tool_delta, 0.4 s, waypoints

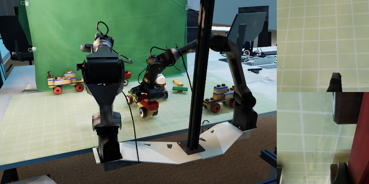R 21 420 998, -22 87 43, -90 -1 -43, 52. L -192 284 906, -32 74 59, 93 15 32, 52. Camera 499, 0 36 93, 100 0 0

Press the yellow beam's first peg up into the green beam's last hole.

R507492512503501501488 L500500500500500500501
